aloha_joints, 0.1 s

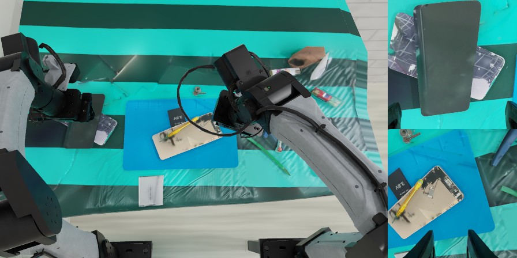R joints 30 92 74 -57 -2 48, 294 -56 139, 21 15 -97, -29 -93 -21, 28. L joints 17 103 77 -62 7 21, 330 309 93, 9 -10 -99, -9 -99 9, 88. Camera 53 27 814, 31 -1 -95, -2 -100 0
[0.290, 1.791, 1.351, -1.075, 0.121, 0.371, 0.89, 0.520, 1.599, 1.293, -1.003, -0.033, 0.841, 0.29]

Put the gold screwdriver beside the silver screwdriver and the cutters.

[0.321, 1.716, 1.358, -1.156, 0.200, 0.374, 0.89, 0.622, 1.779, 1.480, -1.100, 0.043, 1.208, 0.29]
